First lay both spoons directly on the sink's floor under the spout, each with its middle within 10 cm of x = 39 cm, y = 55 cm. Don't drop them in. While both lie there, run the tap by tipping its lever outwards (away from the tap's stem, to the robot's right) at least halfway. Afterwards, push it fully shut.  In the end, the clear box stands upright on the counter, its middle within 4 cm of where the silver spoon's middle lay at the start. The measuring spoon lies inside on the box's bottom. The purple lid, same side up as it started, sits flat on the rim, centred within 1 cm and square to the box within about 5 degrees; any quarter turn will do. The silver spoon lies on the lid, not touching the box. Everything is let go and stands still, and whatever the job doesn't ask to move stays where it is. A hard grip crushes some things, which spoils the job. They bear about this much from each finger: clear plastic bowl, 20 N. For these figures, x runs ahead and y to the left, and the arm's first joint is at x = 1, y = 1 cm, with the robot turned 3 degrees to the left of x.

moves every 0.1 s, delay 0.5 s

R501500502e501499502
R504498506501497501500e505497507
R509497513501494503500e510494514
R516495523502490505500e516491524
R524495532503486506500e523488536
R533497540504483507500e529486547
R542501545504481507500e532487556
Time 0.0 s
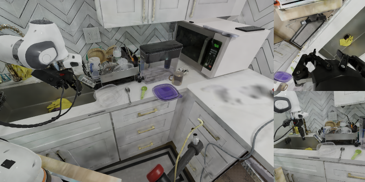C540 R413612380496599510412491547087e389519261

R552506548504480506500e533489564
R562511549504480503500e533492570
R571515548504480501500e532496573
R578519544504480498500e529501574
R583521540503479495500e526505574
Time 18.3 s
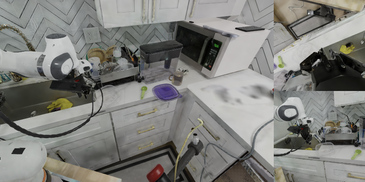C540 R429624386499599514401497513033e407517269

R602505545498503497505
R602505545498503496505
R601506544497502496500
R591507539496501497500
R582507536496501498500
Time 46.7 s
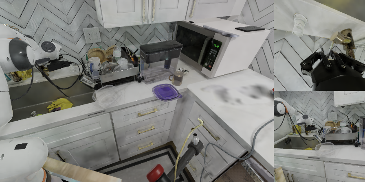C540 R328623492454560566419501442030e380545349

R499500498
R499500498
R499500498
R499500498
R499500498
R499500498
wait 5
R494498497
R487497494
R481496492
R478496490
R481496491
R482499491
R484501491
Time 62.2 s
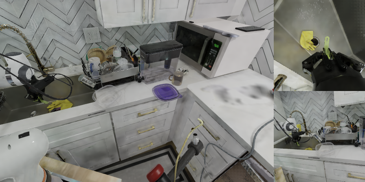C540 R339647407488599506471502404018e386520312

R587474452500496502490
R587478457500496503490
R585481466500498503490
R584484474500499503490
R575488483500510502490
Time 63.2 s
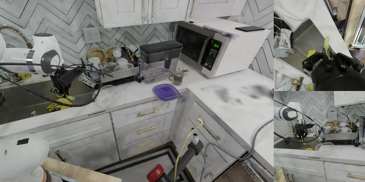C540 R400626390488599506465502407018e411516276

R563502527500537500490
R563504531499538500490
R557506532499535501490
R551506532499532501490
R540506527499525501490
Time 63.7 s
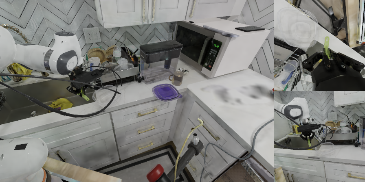C540 R424624391490599511430501428018e410516275

R531504523500520501490
R518502516500512502490
R509501510500507502490
R503499505501503502490
R500499503
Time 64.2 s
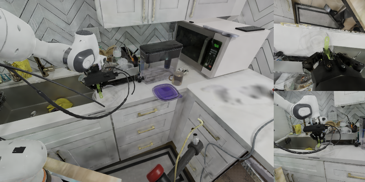C540 R445625400497599514407502464018e408515287

R499498502
R498498501
R499498501
hold
hold
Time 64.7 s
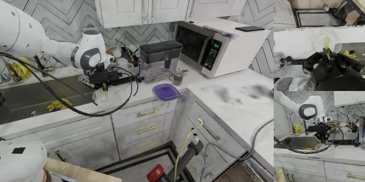C540 R450627404499599513404503474018e407515294

hold
hold
hold
hold
hold
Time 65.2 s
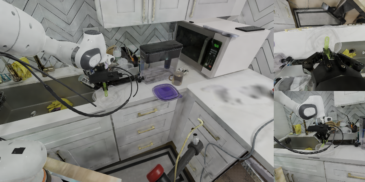C540 R450626404498599514403501475018e407515294

hold
hold
R501508500
R502515501500501500490
R504528502
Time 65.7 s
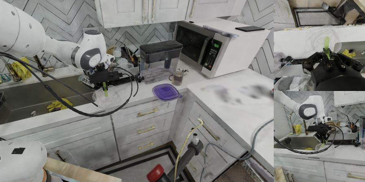C540 R449626404497599514403501474018e407515295

R505540502499502500490
R504543501
R504541500
R504533500
R503526499
R502521499
R501519499
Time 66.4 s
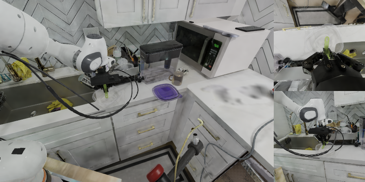C540 R450633405496599514403500475018e407515299

R500514498
R500510498
R500506498
R499505498
R499505498
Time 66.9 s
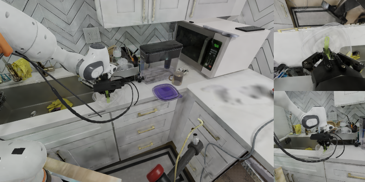C540 R450643406497599513403500476018e407517307

R499505498
R499504498
R499504497
R499504497
R499504497
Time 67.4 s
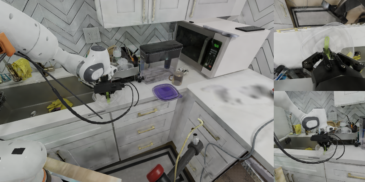C540 R451644406497599514403500476018e406517308

R499502497500500500522
R499499497500500500522
R499499497500500500522
R499497499500500500513
R500495501
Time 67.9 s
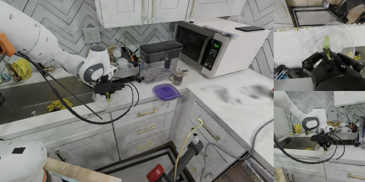C540 R451644406497599514403501476018e406517308

R500494501
R507488502
R514482502
R525480504
R533480506
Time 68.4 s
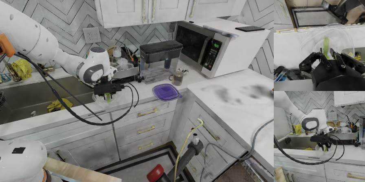C540 R450645405497599514403500476040e407517308

R534484506
R534489507
R533495510
R533498512
R538499515497499501500
R543499518497499501500
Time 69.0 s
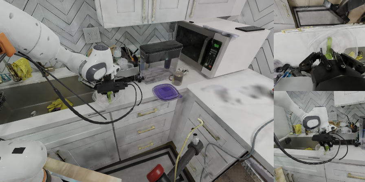C540 R458641406498599516403502476039e407517309

R548499520
R550500521
R551500521497500501500
R550501522497500501500
R544501520497499501500
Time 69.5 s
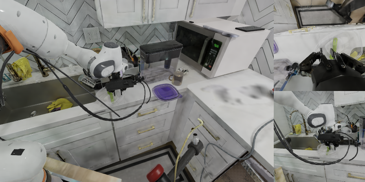C540 R470640409498599517403502476039e409520315

R537501518497499501500
R530501516498499502500
R525501514498499502500
R516501511498499503500
R509500509499499503500
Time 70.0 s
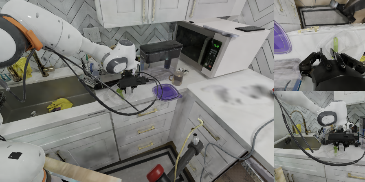C540 R487639414499599516403503477039e412525326

R503500507499499503500
R500500506499499503500
R494493504499499503500
R489487502499499503500
R491474500499500502494
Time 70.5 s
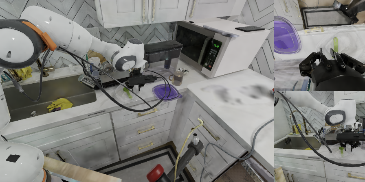C540 R497640418500599515403503477039e415530333

R493462496499500502494
R498455489502505502493
R504453483504510502500
R506461478504512502500
R504471476503512502500
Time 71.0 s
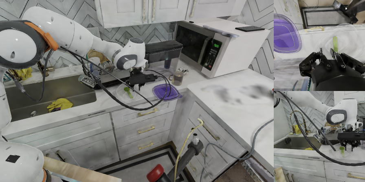C540 R496638419499599515403502476038e415530332

R498484480501508503500
R494493485500505502500
R492498490499503502500
R492499492498503501500
R493499493
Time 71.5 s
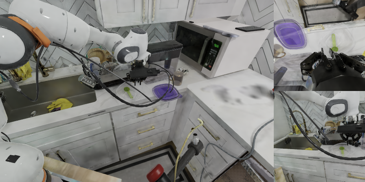C540 R500624417499598521401503484031e415526327

R493498494
R493497495
R494497496
R496498498
R498499499
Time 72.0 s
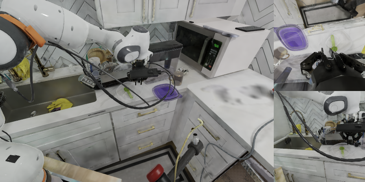C540 R500623414499598522401501487031e415524324

hold
hold
hold
hold
R503500500e501501502
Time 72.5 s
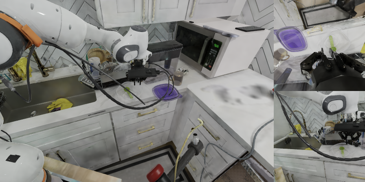C540 R498622413499598521401501489031e414524322

R510500501500504500500e503503505
R519499501499510500500e506506510
R532498501498517500500e511511515
R545497503497522500500e516516522
R556499504496527500500e521522529
R563502505495532500500e526528534
R568506504495535500500e531533536
R571509503495537500500e535537536
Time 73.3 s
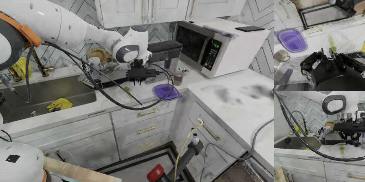C540 R501621412500598521400500499031e416525323

R572513501495539500500e539541534
R572516499495540501500e542544532
R569519497496539501500e544546528
R566521496496538501500e545548524
R562522494497536501500e544548519
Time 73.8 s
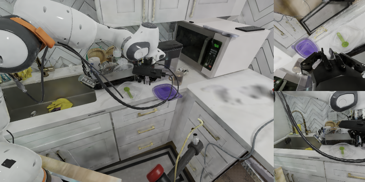C540 R518620410506598517407499536031e422530328

R556523493498533501500e542546515
R549522493498530501500e539544511
R541521494498525501500e534540508
R532519497499519501500e529535507
R523516501499513501500e522529506
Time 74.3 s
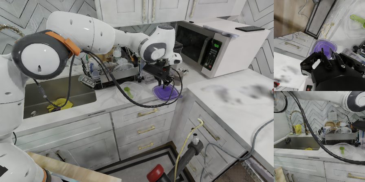C540 R542624405511599508439500579031e434541335

R515512504499507500500e515522505
R509510506499503500500
R505508506
R504508505
R503508504
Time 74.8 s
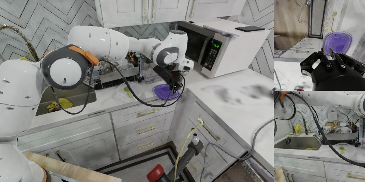C540 R554629401512599504464501593031e443549337

R504508503
R504506502
R503504502
R501500501
R499498501
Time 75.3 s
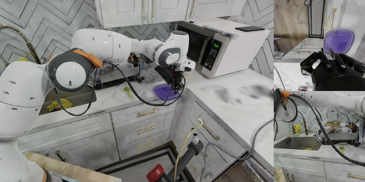C540 R555629402513599504466501594031e444552338

R498498501
R498498500
R498499499
R498500499
R498500499
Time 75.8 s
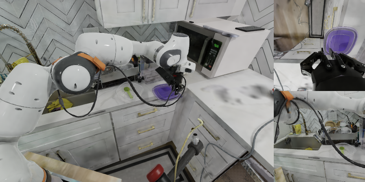C540 R556631403513599503466502594031e446555338

R498500499
R498500499
R498500499
R498500499
R498500499
R498500499
R498500499
R498499499
R498499500
R498499500
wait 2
R499500502
R500500502
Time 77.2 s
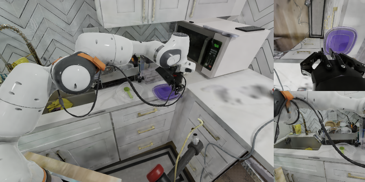C540 R556631402512599503466502594031e446554338

hold
hold
hold
hold
R500509500
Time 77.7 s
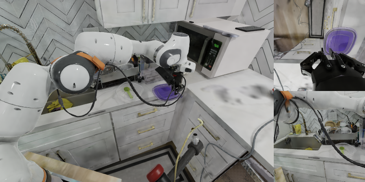C540 R555631403512599503466501594031e445554338

R498517500
R497525499
R497530500501501500500
R498528500
R501525500
R503521501
R505520501
R506515502
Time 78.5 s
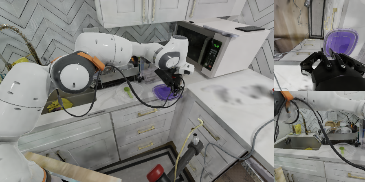C540 R554636402511599503466501594031e445554339

R506510502
R507506503
R507504503
R507504503
R507504503
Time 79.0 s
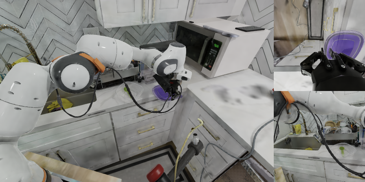C540 R552643402510599503468500595031e445554339

R506504502500499498468
R505503502499499498468
R504502501499499499472
R503500501499499499482
R503499500499499499488
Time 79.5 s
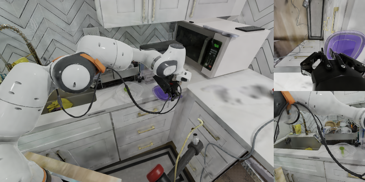C540 R553644402511599504468500595031e445555340

R502498500499499500488
R502498499499500500488
R501499499
hold
R499500498
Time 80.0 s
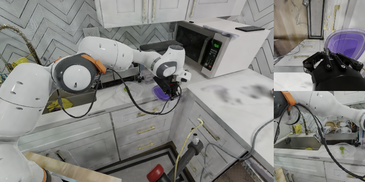C540 R553645402512599504467500594011e445555340

R498500499
R497492501
R496485503
R497473504
R497465503
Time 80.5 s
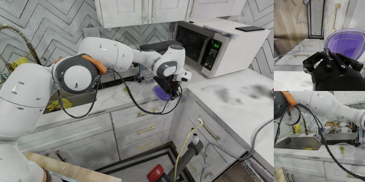C540 R555645403513599503466501594011e445556340

R492456500
R487450497
R479458494
R473468491
R476483491
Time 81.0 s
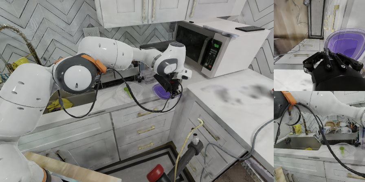C540 R554640404512599503465501594011e445555340

R479494490
R484500490
R489501490
R491500491
R492499492
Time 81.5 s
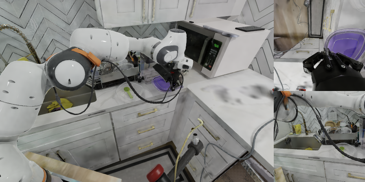C540 R551626405513599504465501594011e442551339

R492499494
R494501496
R496504497
R498506498
R500505499
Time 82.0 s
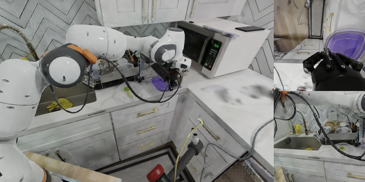C540 R549626403512599503466502594011e440548338

R501503501
R502501501
R502499502
R503499501
R503499501
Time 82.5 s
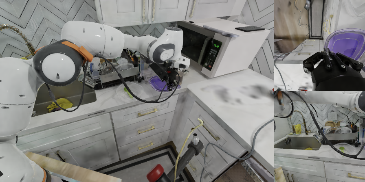C540 R547626402512599503467501594011e438545337

R503499501
R503499501
R502499501
R502499501
hold
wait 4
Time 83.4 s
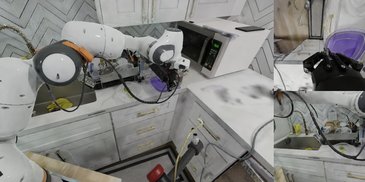C540 R547626402512599503467501594011e439545337

R495502498500496500490
R489502495500493500490
R478502492500487500490
R468502489500482500490
R455501487500477500490
R445500486500474500490
R434500487500473501490
R427500488501474501490
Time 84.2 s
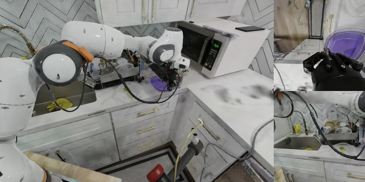C540 R546627402512599503461502592011e437543336

R420501492501475501490
R416502495501477501490
R420502498501479501490
R426503500502482501490
R442506498502486501490
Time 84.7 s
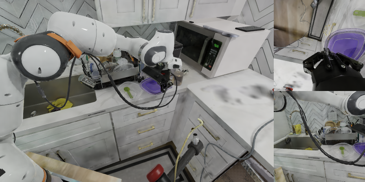C540 R531627401512599504437504577011e429534330

R457510495502489500490
R474509492502493500490
R485507490502495500490
R492503490502497500490
R494501491502497500490
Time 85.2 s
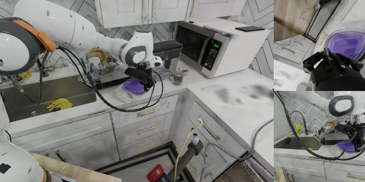C540 R507628404509599506422504562011e420526323

R495500492
R495500493
R495499493
R496499495
R498499497
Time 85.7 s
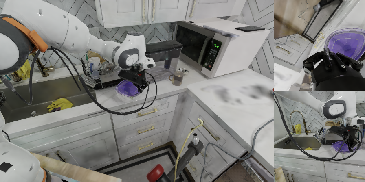C540 R503630404509599506419504559011e417523320

hold
R500501502
R500501503
R501501503
R501501503
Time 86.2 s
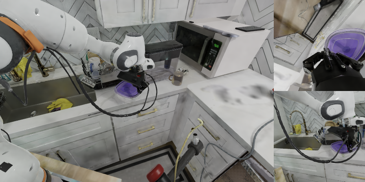C540 R502629401509599508418503557011e417522318

R502501502
R502501502
R502501502
R502501502
R502501502
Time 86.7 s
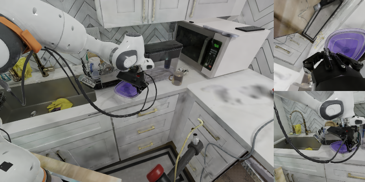C540 R501629401509599508418503557011e416522318

R502501502
R502501502
R502500502
R502500502
hold
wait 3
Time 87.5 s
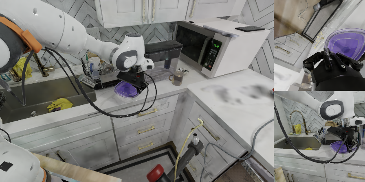C540 R501630401509599508418503557011e416522318

hold
hold
R499501499500502500490
R499503499500503499490
R499505499500503499490
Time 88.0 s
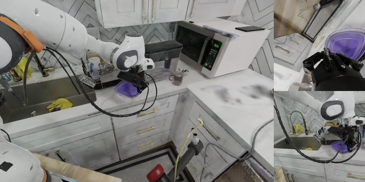C540 R502630402509599508418503558011e417523319

R499507499500503499490
R499506499
R499505499
R498503499
R498502499
R498502498
R498501498
R498500498500500499514
R498498498500500499514
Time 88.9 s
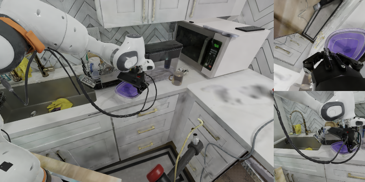C540 R502631402510599508419503559011e417523319

R499496498500500500514
R499495497500499500506
R499495497
R499495497
R499496497
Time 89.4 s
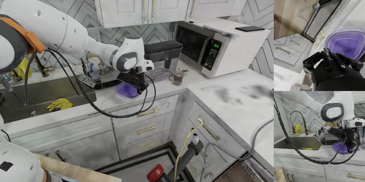C540 R502632403510599508420503560022e417523319

R499496497
R499497497
R499498497
R499499497
R499500497
